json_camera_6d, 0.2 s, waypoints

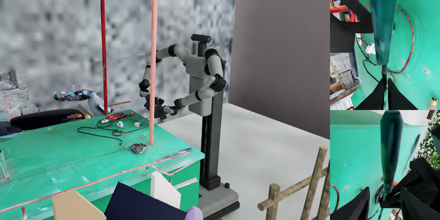R -66 12 2001, 37 81 -45, 54 -58 -61, 35. L -88 47 1945, -73 37 57, 40 91 -8, 4. Camera 817, 0 -94 -34
{"right": {"position": [-0.066, 0.012, 2.001], "rotation": [0.759, 0.019, 0.651, 0.537, -0.583, -0.610], "gripper": 0.035}, "left": {"position": [-0.088, 0.047, 1.945], "rotation": [0.555, -0.170, 0.814, 0.401, 0.912, -0.083], "gripper": 0.004}}

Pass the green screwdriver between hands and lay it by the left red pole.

{"right": {"position": [-0.074, -0.004, 2.001], "rotation": [0.758, 0.034, 0.652, 0.543, -0.586, -0.601], "gripper": 0.036}, "left": {"position": [-0.088, 0.047, 1.945], "rotation": [0.555, -0.170, 0.814, 0.401, 0.912, -0.084], "gripper": 0.000}}
